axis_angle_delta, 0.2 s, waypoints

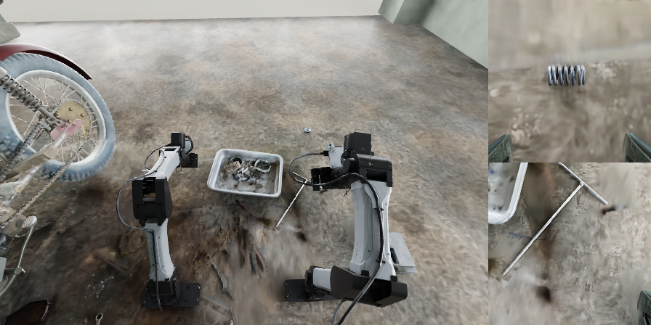R 276 -294 310, 46 0 -89, 3 -100 1, 98. L 557 255 79, 51 -1 -86, -2 -100 0, 68. Camera -101 -7 892, 62 -2 -78, -3 -100 -1

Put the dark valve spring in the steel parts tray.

right position: 0.0 0.0 0.0; rotation: 0.02 -0.97 0.24 0.1
left position: 1.6 0.0 -0.9; rotation: 0.01 -0.07 1.00 0.8; gripper: 6.8
